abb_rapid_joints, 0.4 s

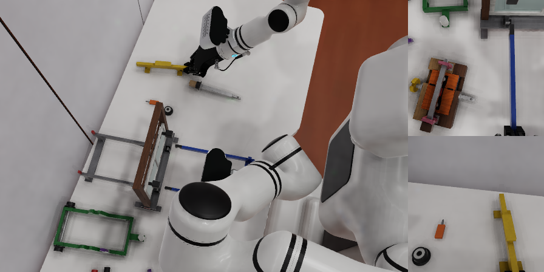R joints 44 77 -4 79 -28 -31 -43, 432 -273 21, 66 13 -74, 19 -98 0, 8. L joints -92 -97 -6 -109 -62 64 46, 228 58 73, 21 2 -98, 9 -100 0, 6. Camera 227 260 949, 11 -36 -93, -96 -29 0
T_ROB_R: MoveAbsJ [44.4,77.3,-4.4,79.2,-27.6,-31.1,-42.5], vmax, fine, tool0;
T_ROB_R: g_MoveTo 7.9;
T_ROB_L: MoveAbsJ [-92.5,-97.1,-6.1,-108.7,-61.7,63.7,46.3], vmax, fine, tool0;
T_ROB_L: g_MoveTo 5.9;

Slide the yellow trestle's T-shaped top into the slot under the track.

T_ROB_R: MoveAbsJ [42.5,67.0,-1.4,87.3,-39.9,-23.5,-41.3], vmax, fine, tool0;
T_ROB_R: g_MoveTo 0.0;
T_ROB_L: g_MoveTo 0.0;
